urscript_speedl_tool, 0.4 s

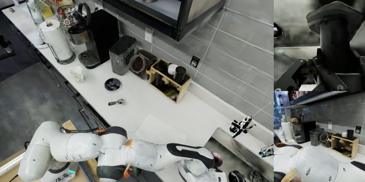R 454 1021 198, 53 69 50, -67 -2 74, 52. Camera 956, 0 81 58, 100 0 0

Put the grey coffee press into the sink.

speedl(in_tool([0.023, -0.001, 0.020, 0.01, 0.00, -0.01]), a=5)
rq_move(221)
